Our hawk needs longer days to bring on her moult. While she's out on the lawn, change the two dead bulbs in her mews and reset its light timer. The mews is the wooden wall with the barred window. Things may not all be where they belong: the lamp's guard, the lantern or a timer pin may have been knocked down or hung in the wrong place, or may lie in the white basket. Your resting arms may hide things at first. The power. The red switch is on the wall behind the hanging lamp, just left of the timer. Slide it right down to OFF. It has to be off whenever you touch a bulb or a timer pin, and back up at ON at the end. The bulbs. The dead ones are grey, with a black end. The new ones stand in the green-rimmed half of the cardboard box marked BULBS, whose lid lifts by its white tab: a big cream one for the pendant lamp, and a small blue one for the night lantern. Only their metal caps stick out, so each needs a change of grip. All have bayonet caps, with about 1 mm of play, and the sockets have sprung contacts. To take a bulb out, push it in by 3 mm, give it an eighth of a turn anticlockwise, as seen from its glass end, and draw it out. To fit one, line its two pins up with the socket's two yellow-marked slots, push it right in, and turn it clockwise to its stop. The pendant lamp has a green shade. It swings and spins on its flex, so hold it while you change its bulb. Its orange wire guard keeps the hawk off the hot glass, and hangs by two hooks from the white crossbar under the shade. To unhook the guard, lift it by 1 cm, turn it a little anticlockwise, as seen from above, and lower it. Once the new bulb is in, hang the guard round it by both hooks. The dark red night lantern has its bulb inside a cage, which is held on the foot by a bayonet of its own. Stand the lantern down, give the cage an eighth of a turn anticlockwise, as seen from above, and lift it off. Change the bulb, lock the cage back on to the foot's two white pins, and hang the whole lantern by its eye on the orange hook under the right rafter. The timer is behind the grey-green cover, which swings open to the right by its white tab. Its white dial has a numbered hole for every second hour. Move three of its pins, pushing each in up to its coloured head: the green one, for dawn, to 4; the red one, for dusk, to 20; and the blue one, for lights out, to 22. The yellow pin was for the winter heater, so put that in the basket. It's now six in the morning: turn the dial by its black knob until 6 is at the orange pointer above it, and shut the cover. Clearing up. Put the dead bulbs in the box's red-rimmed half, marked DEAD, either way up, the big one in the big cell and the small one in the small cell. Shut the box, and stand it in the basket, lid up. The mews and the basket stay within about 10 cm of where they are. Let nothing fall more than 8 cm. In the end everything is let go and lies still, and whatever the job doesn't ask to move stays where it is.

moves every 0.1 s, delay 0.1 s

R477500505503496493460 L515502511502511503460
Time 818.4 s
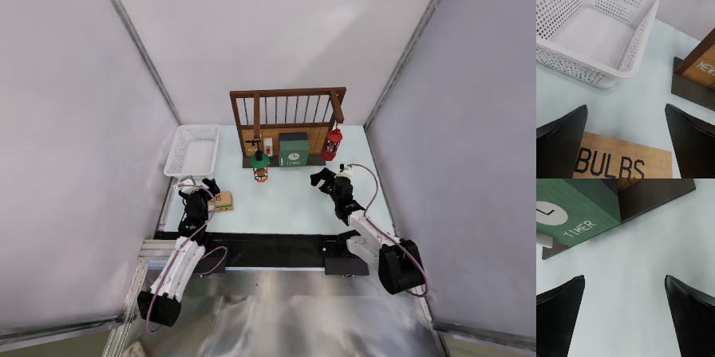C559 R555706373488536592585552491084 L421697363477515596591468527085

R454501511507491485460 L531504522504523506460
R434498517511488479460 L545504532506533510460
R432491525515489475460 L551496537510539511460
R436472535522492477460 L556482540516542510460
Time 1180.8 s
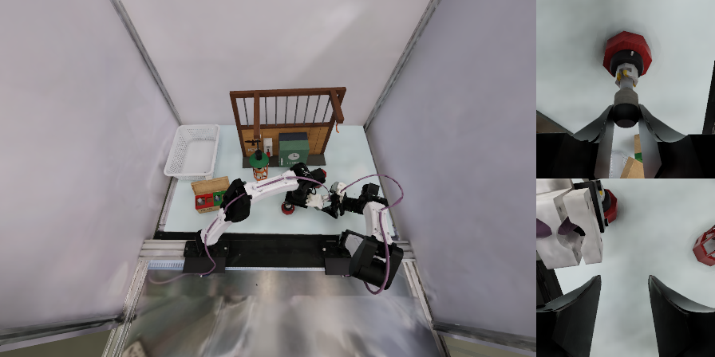C559 R556710341419542542546499589050 L519715347502600501467502406025

L499505503
L499504503
L499504502
L499504502
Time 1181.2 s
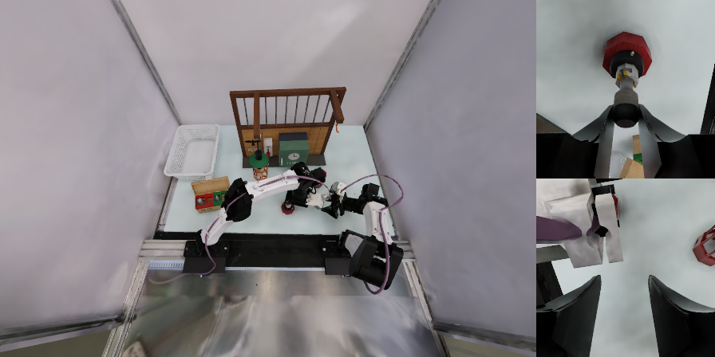C559 R556710341419542542546499589050 L519715347502600500468501405025

L499502502
L499502502
L499502502
L499502501
L499502501
hold
L499502500
L499502500
L499502500
L499502500
L499502500
L499497500500502501490
L499493500500503501490
L499489500500504501490
L500485500500505500490
L500481500500506499490
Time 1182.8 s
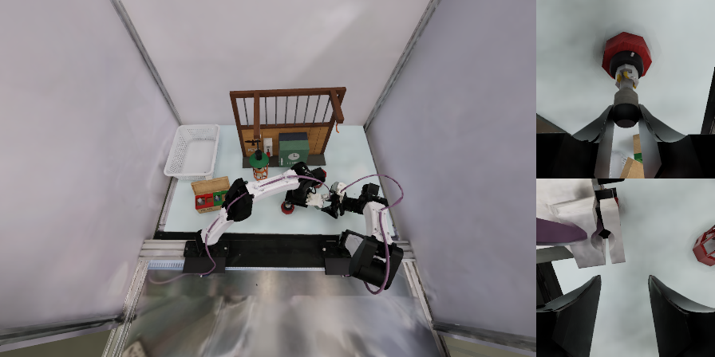C559 R556710341419542542546499589050 L519715347501600500467500406025

L500478500500506499490
L501480500501505498490
L501482499501504498490
L502485497500503498490
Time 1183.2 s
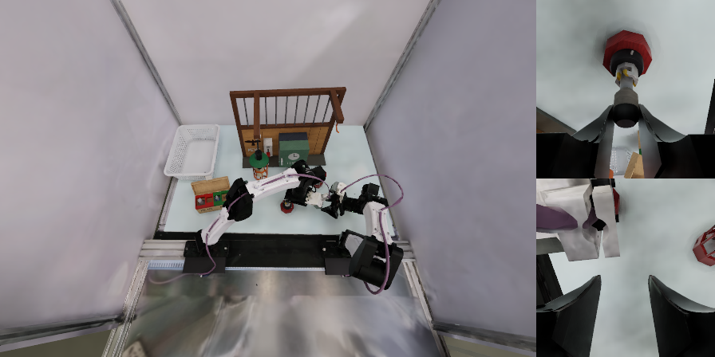C559 R556710341419542542546499589050 L518713349499600500464500407025

L502485496500503497490
L503485496500502497490
L504485496500502497490
L504485496501502497490
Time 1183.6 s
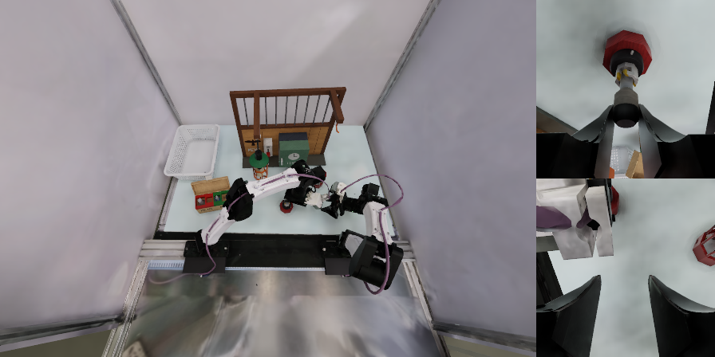C559 R556710341419542542546499589050 L518713348498600500463499407025

L504487497501501497490
L502492496
L501494496
L502494497
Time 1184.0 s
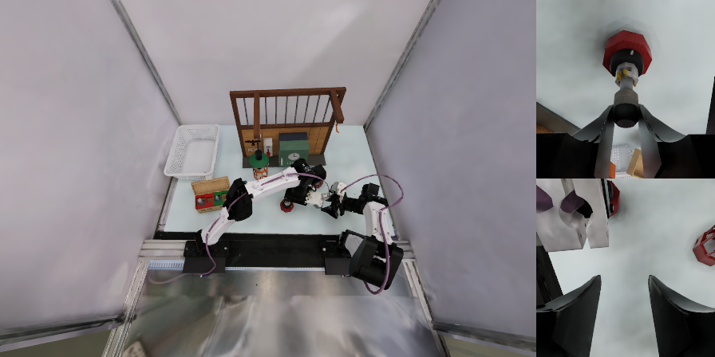C559 R556710341419542542546499589050 L518711349499600500462500407025

L502494498
L502494499
L502494499
L502495499
L502495499
L501497499
L501499499
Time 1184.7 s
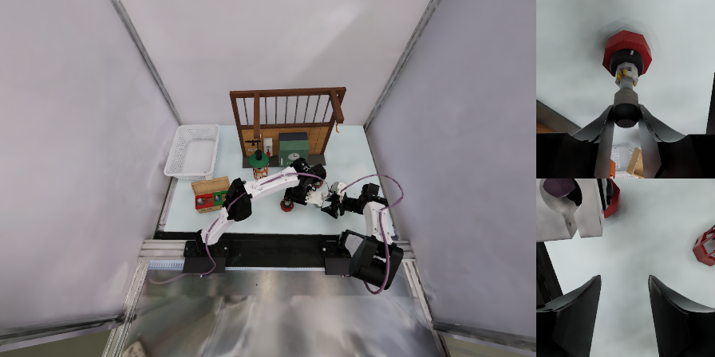C559 R556710341419542542546499589050 L518710349500600501462501407025

hold
L501502499
L500502499
L500502500
L500502500
L500502500
L500502500
L500502500
L500502500
L500503500500510500490
L500505500500520500490
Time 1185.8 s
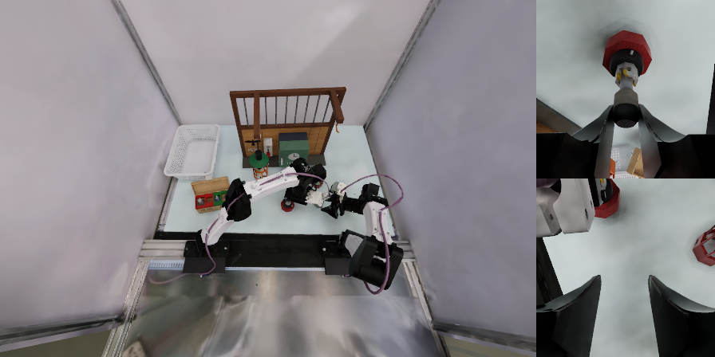C559 R556710341419542542546499589050 L519709348501600501462501408025

L499506500500529500490
L500506500500534500490
L503504501501536499490
L504504502501538498490
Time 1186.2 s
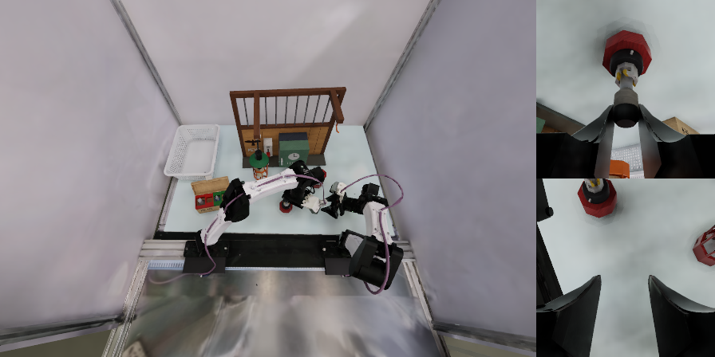C559 R556710341419542542546499589050 L517711347499600500439499420025

L504506502501538499490
L503506502501538499490
L504508503501531499490
L504509502501525499490
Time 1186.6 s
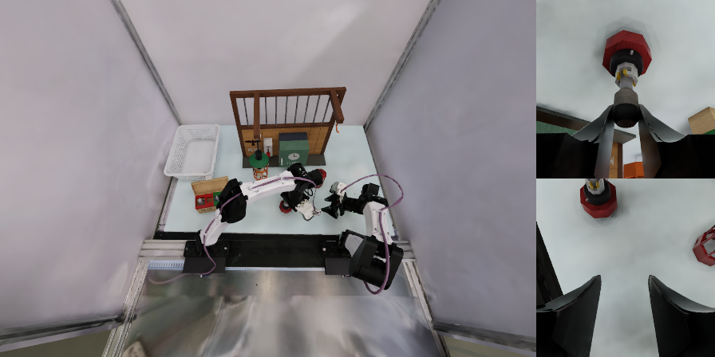C559 R556710341419542542546499589050 L517712347499600500419499441025

L504511502501517499490
L504512501501511499490
L503513501501507499490
L502513501500504499490
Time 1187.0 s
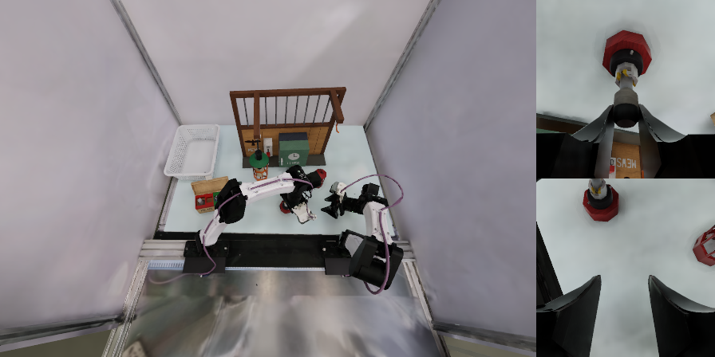C559 R556710341419542542546499589050 L518714347499600500411499454025

L502510501500503499490
L502510501
L502509501
L502509501
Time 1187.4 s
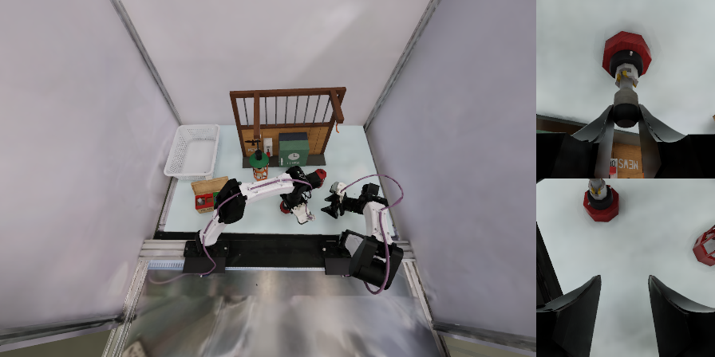C559 R556710341419542542546499589050 L518715347500600500411500455025

L502509501
L502509501
L502508501
L502507501
L502507501
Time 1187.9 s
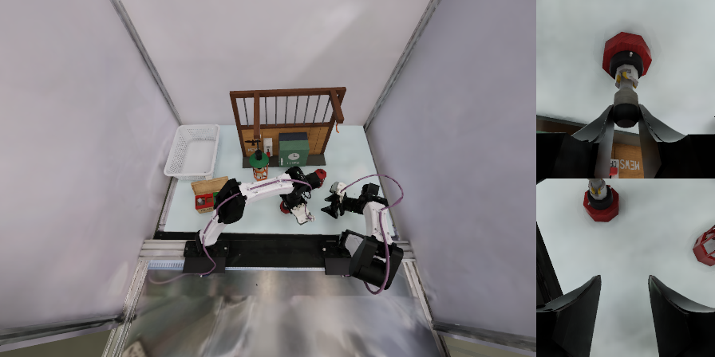C559 R556710341419542542546499589050 L518715347500600500410500456025

L502507501
L502507501
L502507501
L502507501
L502507501
L502507501
L502507501
L502507501
L502507501500492500490
L502506501500484500490
L502506502500477500490
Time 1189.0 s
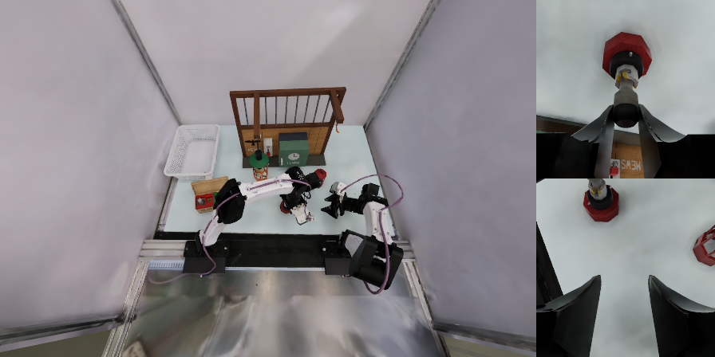C559 R556710341419542542546499589050 L518715347501600500411501455025

L502506502499472500490
L502506502499469501490
L501506502499468501490
L500506502498467502490
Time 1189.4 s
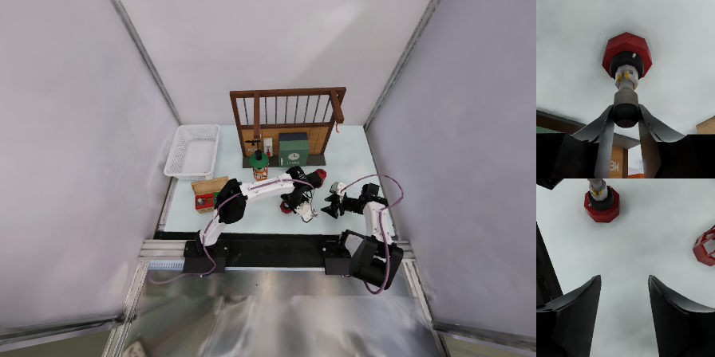C559 R556710341419542542546499589050 L518715347503600501422503438025

L499506501498467502490
L498506501497467502490
L497506500497467502490
L496506501497466503490
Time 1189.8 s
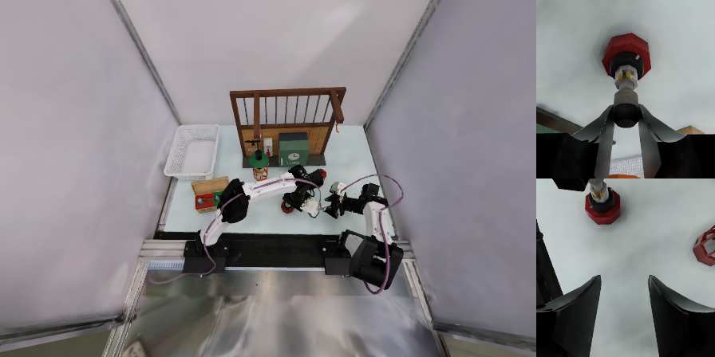C559 R556710341419542542546499589050 L519715347503600502440504420025

L496506501497466503490
L496506500497473503490
L496506500497481503490
L496506500497488503490
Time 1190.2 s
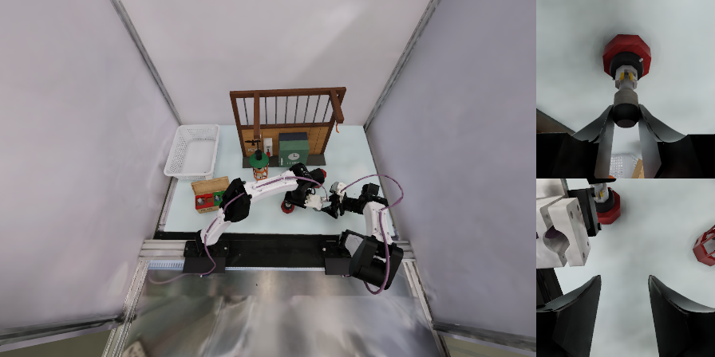C559 R556710341419542542546499589050 L519715348504600502461503408025

L496506500498492503490
L496506500498493503490
L496506500498494503490
L496506500498495503490
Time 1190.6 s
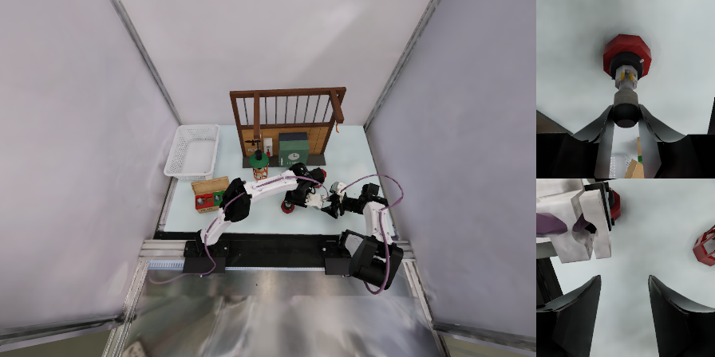C559 R556710341419542542546499589050 L519715348504600502467503406025

L496506500498497503490
L496506499498498503490
L496506499498499503490
L496506499
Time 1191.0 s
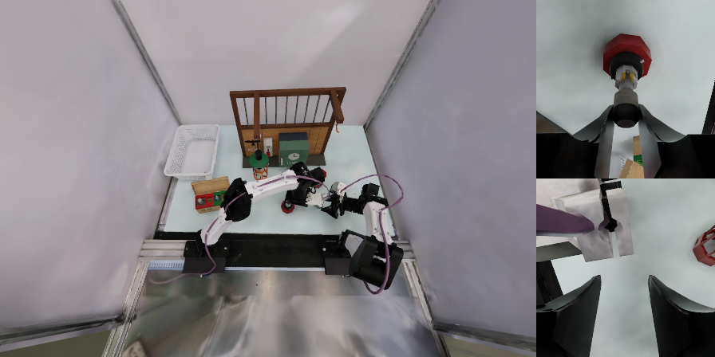C559 R556710341419542542546499589050 L519715348503600502470503405025

L496506499
L496506499
L496506499
L496501499
L496496499498499502490
L496491499
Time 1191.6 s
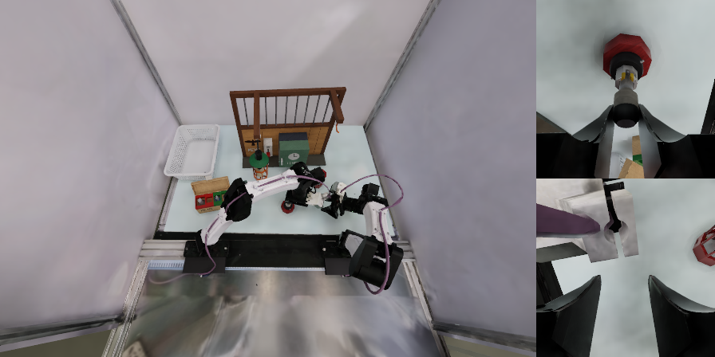C559 R556710341419542542546499589050 L519715348502600501470502405025

L496486499499498501490
L496481499
L496477499500498500490
L496478499
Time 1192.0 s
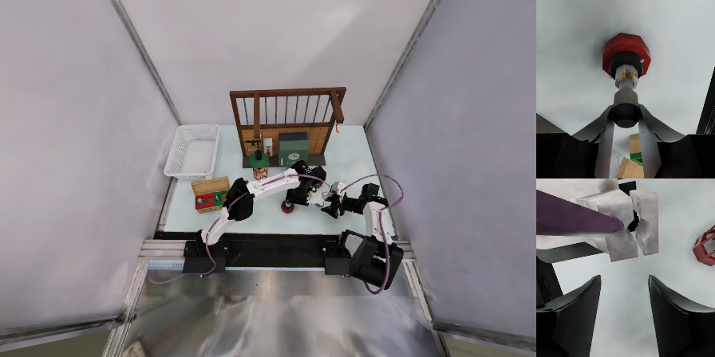C559 R556710341419542542546499589050 L519714348501600500473500404025

L496482499
L495486499
L496486500
L496486500
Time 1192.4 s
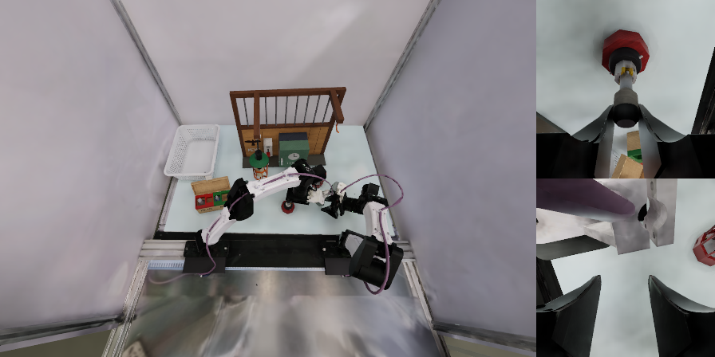C559 R556710341419542542546499589050 L519713348501600499474499403025

L496486500
L497486500
L498487501
L499488501
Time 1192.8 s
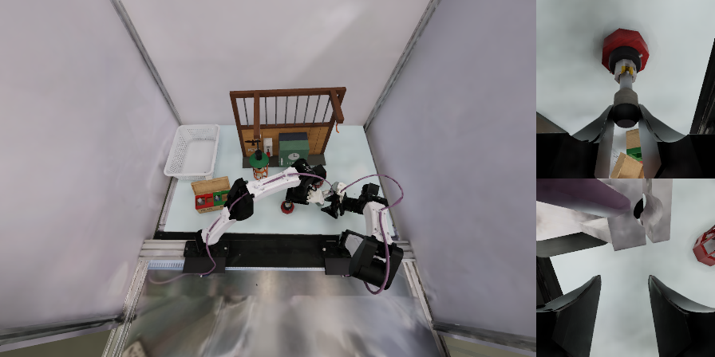C559 R556710341419542542546499589050 L519712348500600498474498403025

L499491501502501498490
L500492502502501498490
L500492502502501498490
L500494502
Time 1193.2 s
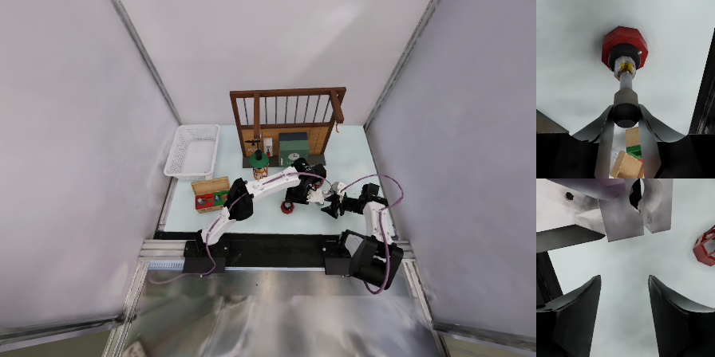C559 R556710341419542542546499589050 L518711347501600499474499403025

L500497502
hold
L500502501
L500503501
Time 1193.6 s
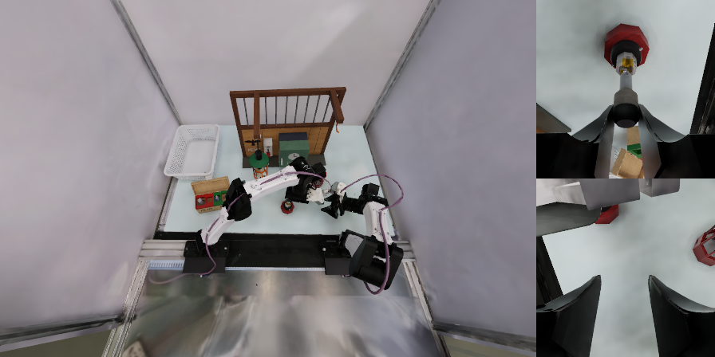C559 R556710341419542542546499589050 L518709348502600500474500404025

L500503500
L500503500
L500503500
L500503500
L500503499
L500503499
L499502499
L500501500
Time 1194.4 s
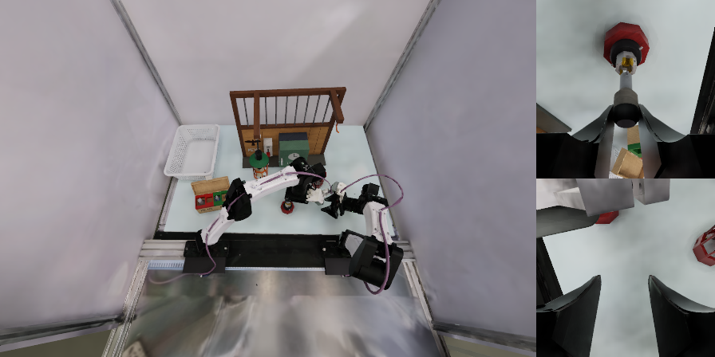C559 R556710341419542542546499589050 L518709348501600500473500404025

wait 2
L493495498
L486490496
L474484493
L469476493
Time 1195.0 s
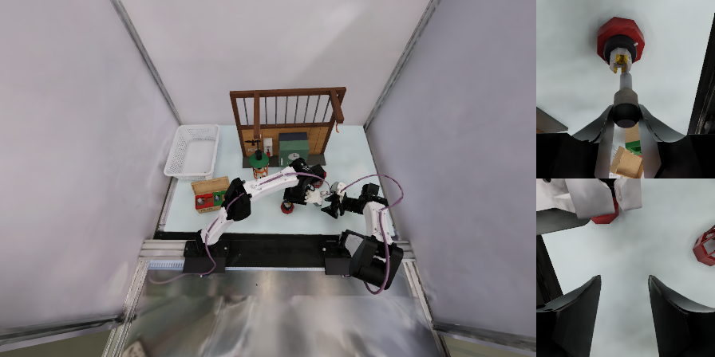C559 R556710341419542542546499589050 L515710346498600498473498404025

L464474494502499497490
L462477496502499496490
L470486498502499497490
L469493501502499498490
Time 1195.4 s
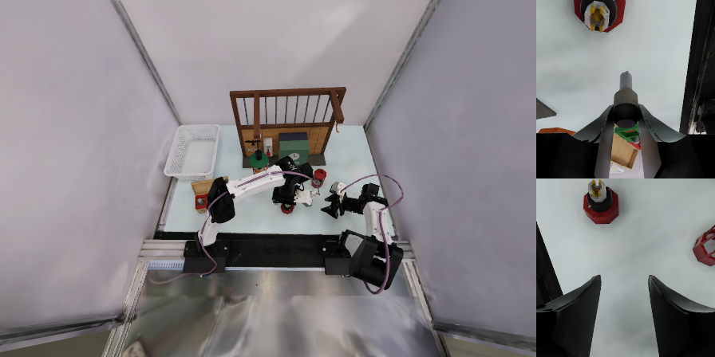C559 R556710341419542542546499589050 L502703343499600499474498403025

L468497504502498498490
L464499505501497499490
L461497508502496498490
L461496510502496498490
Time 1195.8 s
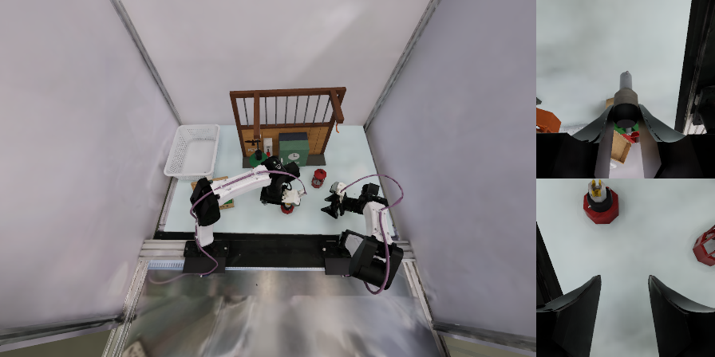C559 R556710341419542542546499589050 L490702343498600499477498403025

L459498509502496498490
L473499507502498499490
L472500507501498499490
L471501508501498499490
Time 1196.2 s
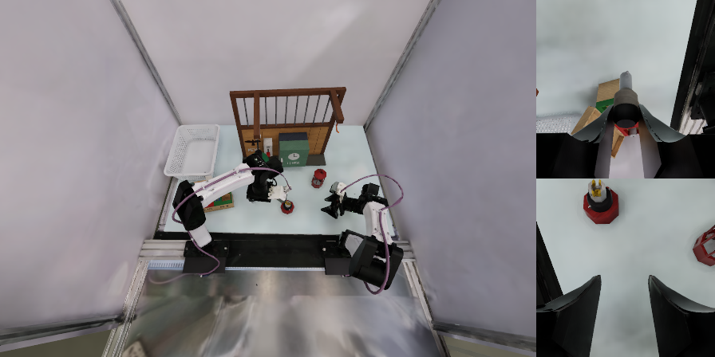C559 R556710341419542542546499589050 L477700345499600500483500401025

L460503508500496500490
L470501507501497499490
L471499506501498499490
L470500506501499499490
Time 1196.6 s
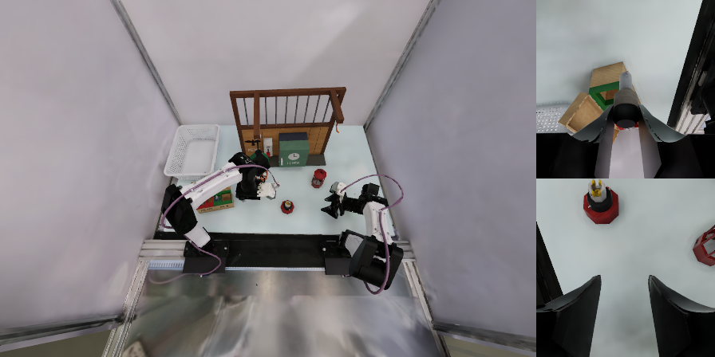C559 R556710341419542542546499589050 L466700347500600500488500401025

L461502506500498500490
L469502506
L470500506501499500490
L468501506500499500490
